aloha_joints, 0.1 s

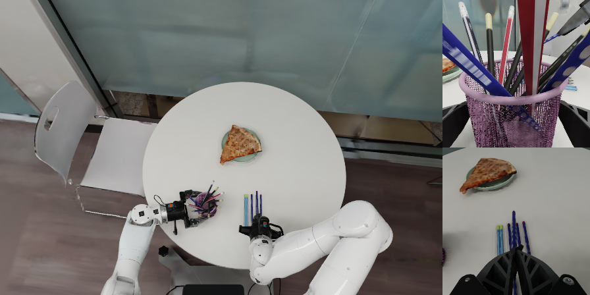R joints 9 -52 -56 -138 109 -46 -74, 355 -140 125, 74 -2 -67, -12 -99 -11, 6. L joints 78 -68 -74 -62 -17 -17 -70, 416 64 52, 23 -96 -16, -97 -24 0, 86. Camera 43 -29 1296, 46 2 -89, 1 -100 -2
[1.369, -1.184, -1.298, -1.090, -0.305, -0.302, -1.230, 0.80, 0.156, -0.901, -0.983, -2.404, 1.894, -0.808, -1.295, 0.06]

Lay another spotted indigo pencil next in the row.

[1.369, -1.184, -1.298, -1.090, -0.305, -0.302, -1.230, 0.42, 0.059, -0.912, -1.151, -2.312, 1.607, -0.838, -1.338, 0.00]
